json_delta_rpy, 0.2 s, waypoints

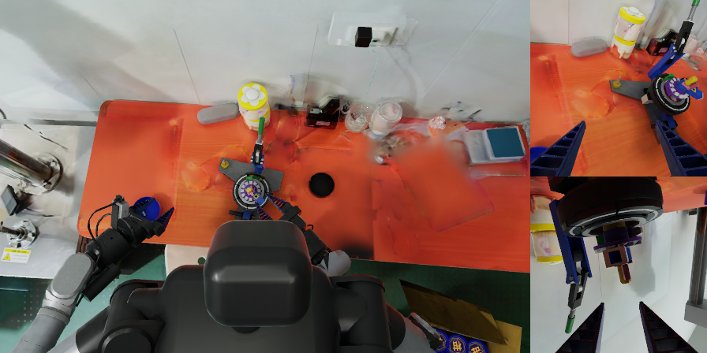R 308 -30 189, 75 64 -16, -65 76 0, 40. L 292 268 212, 74 -54 -39, -44 -84 32, 79. Camera 41 -34 1244, 31 0 -95, -1 -100 0

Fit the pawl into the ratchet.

{"right": {"position": {"x": 9.6, "y": -4.7, "z": 17.5}, "rotation": {"roll": 7.5, "pitch": 4.3, "yaw": 1.3}}, "left": {"position": {"x": 0.1, "y": 0.3, "z": -0.1}, "rotation": {"roll": 0.1, "pitch": 0.0, "yaw": 0.0}, "grip": 0.77}}
